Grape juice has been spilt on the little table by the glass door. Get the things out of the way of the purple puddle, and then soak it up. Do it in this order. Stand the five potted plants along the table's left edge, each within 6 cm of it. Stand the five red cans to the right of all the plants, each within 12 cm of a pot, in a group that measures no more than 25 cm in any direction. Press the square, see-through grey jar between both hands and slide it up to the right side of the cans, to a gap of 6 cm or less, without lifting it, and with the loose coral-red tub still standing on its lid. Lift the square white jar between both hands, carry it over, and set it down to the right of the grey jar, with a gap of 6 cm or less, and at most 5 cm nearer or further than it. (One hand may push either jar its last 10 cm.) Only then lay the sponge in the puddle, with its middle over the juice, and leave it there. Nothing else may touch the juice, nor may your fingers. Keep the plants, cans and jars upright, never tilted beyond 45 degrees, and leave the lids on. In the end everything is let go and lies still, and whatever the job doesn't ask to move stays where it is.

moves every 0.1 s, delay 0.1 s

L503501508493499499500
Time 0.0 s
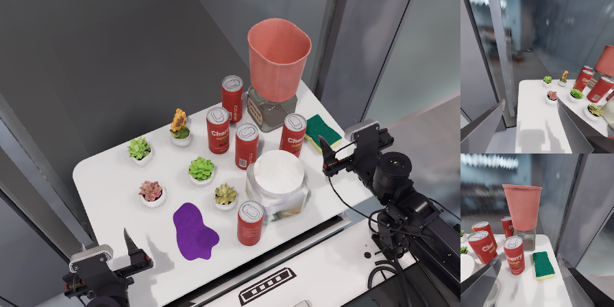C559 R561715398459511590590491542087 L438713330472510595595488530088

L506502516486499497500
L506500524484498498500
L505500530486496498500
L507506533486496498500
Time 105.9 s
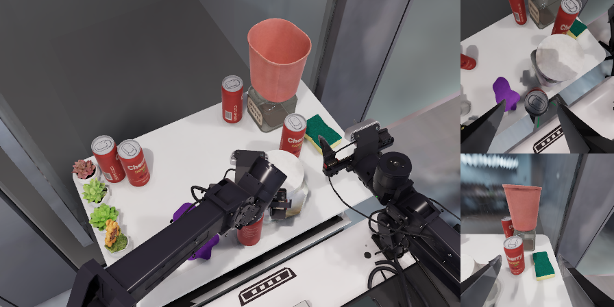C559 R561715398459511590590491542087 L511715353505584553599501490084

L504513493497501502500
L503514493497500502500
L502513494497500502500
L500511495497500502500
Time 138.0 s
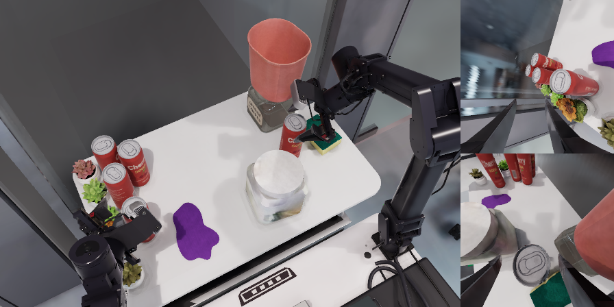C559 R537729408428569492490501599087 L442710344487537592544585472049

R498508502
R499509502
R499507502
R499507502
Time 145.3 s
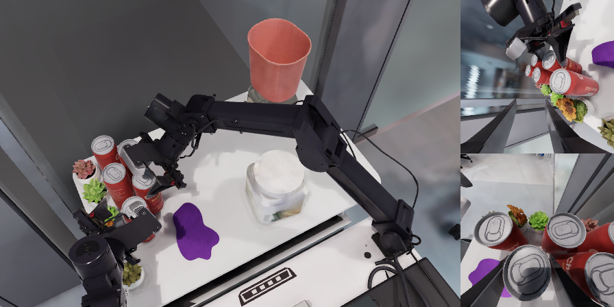C559 R448734368441568457441500581058 L442710344487537592544585472049

R501505500501500498490
R502507500
R502508500501500497490
R502508500
R503509500
R503508500501500497514
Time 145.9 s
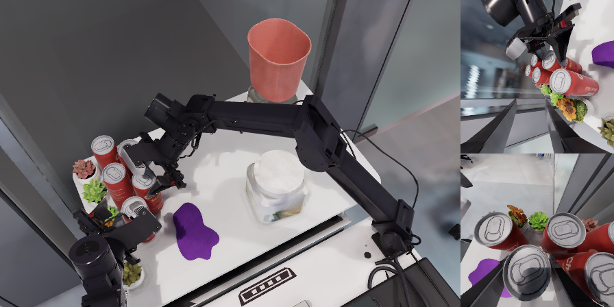C559 R448734368441568457441500581058 L442710344487537592544585472049

R503508500501500497514
R503508500501500497512
R502505499
R501503499
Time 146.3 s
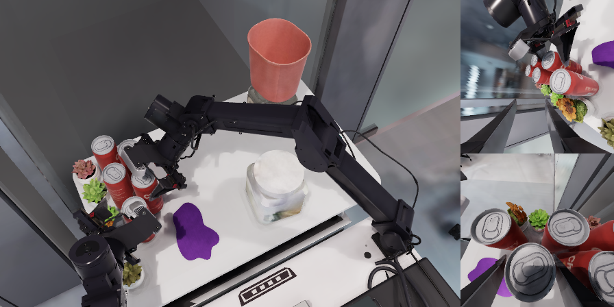C559 R448735368442569457441501581070 L442710344487537592544585472049

R501503499
R501503499
R501503500
R501503500
R501502500
R501502500
R501502500
R503493502 L506497507501505500500
R505484504501500500500 L513495514501509500500
R511474510502501502500 L520491524502513501500
R516466515503501504500 L523487530503515501500
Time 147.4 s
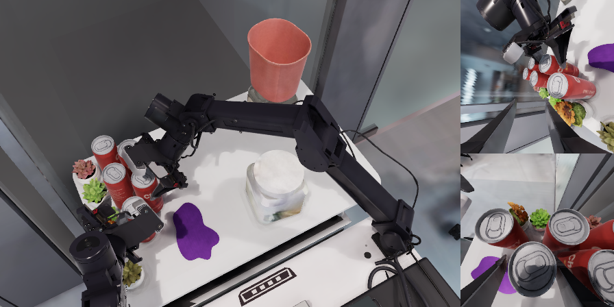C559 R449733368443570457441501581070 L444711347493538592543584468049

R512472512503500504500 L517489523503511501500
R515478513503500504500 L517491523503510501500
R521481514503500504500 L519493528503510501500
R524474519505500506500 L522492533503512500500
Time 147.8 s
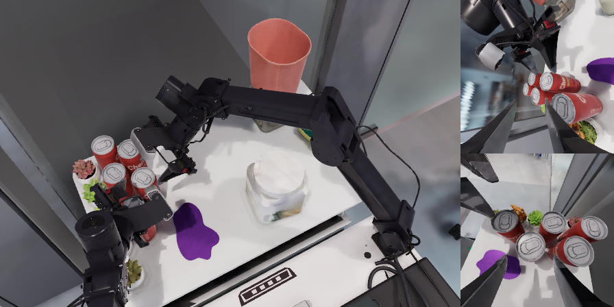C559 R455724374439569461442495581070 L451710356506538592538585463049

R515478516504500506500 L515492523503509500500
R517482514504500506500 L515493524503508500500
R523485513504499505500 L518496529503508501500
R528480518506499507500 L521497535503509501500
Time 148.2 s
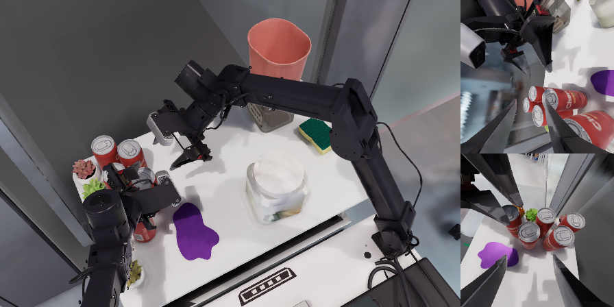C559 R462718380435567465443488582070 L457709366516537592535585460049

R519482515505500506500 L515495524503506500500
R522488510504500506496 L514496524503505500500
R528491506504499506500 L517498529503506500500
R535488510505499507500 L519500535502507500500
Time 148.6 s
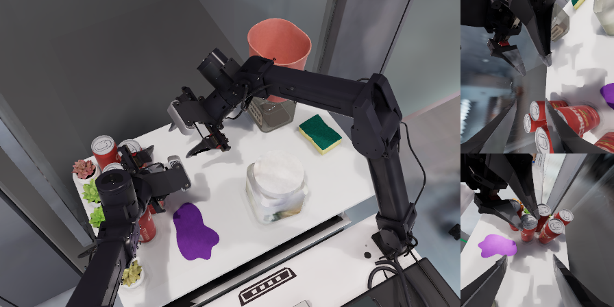C559 R472713385430565469445480581068 L463710376523536591532585458049

R523489509504500506500 L514498524502505500500
R524493504504499505500 L514499523503505500500
R530497501504499505500 L517501528503505500500
R537496503504500506500 L520502534502506500500
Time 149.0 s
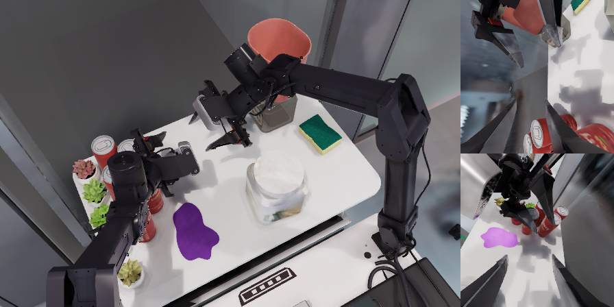C559 R483711387426562472447472580067 L468712386528536589530585457049

R525495503503500505500 L515499523502505500500
R524497500503499504500 L515501522502505500500
R530500498503499504500 L519504527502505500500
R538500499504499505500 L523507531502505500500
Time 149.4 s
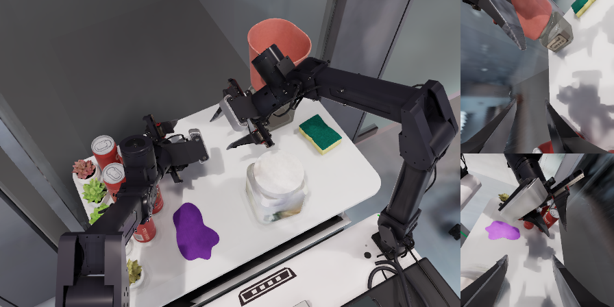C559 R495710388423559475449467579067 L474715396533535588527585456049

R525499499503499504500 L516503521502504500500
R525501501503499504494 L515504520502503500500
R530503502502499504494 L519506525502504500500
R538504504503499504500 L524511528502505501500
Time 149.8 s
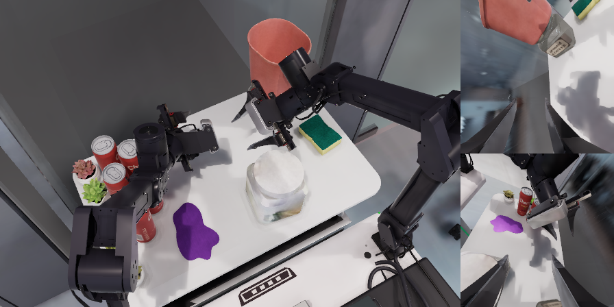C559 R506711388420556478451461578063 L480718405537535586526585455049

R526502500502498503500 L517507519501503501500
R525503502501498502500 L517508516502502500500
R529504507501499503500 L520512518
R536507510 L526519520501502500500
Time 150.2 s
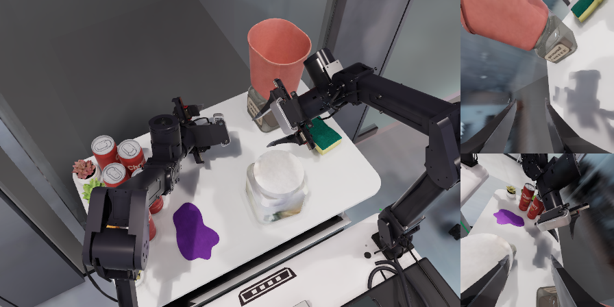C559 R517712391418554480453456577061 L488723412540534585523586454049

R524504504500498502500 L519512514
R522505507500498502500 L517510513
R525505514501498503500 L519513516
R531507519 L525520517502501499500
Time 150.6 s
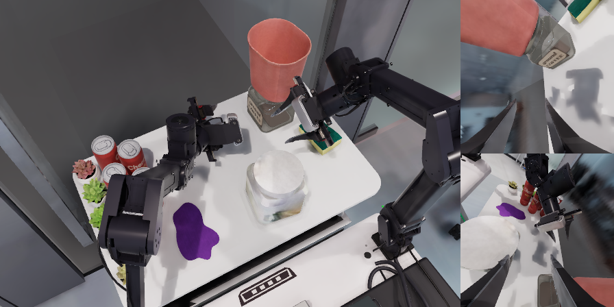C559 R528714395417552482454454576061 L495731418541535584522586454049

R520504511 L519515511
R518504513499498502495 L515510510
R520505519499499503495 L515509513
R525508524 L520515513
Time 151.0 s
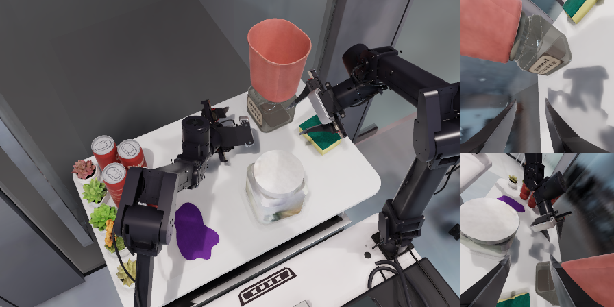C559 R537716403416552482454452575058 L502738422542535584522586454049

R517504514 L516512507
R514504516 L510506505
R515506522499499502500 L506501507
R520510528 L507503507
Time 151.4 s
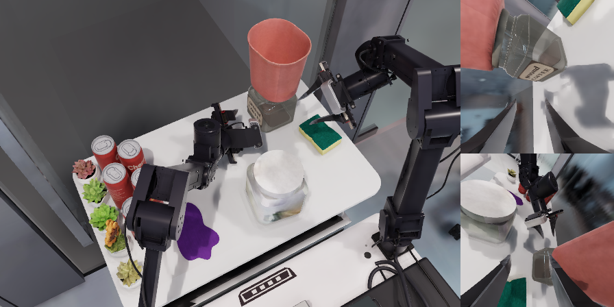C559 R544719412416551483455450574057 L507744424542535584522586453049

R514506517 L507504504
R510508517 L506502503
R509511523 L505499504
R512515529 L505499504
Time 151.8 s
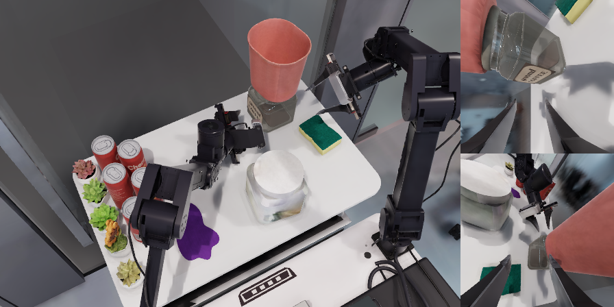C559 R549723422415550483455449573057 L509747425542535584522586453049

R510511518 L504499503
R506512517497500500494 L503498502
R503516523497500500494 L501496502
R503521528 L501496502
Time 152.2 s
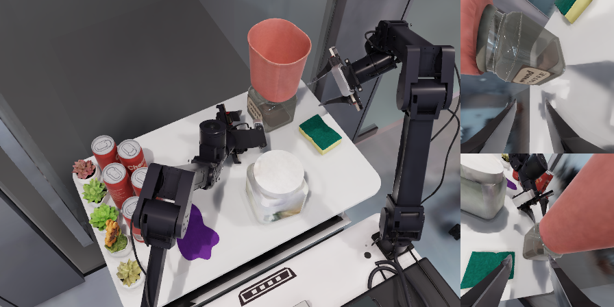C559 R553728432415549483456448573053 L510748426542535584522586453049

R502515517 L501496501
R498515516 L501497501
R496516519 L501498501
R495519519497500500500 L501498500
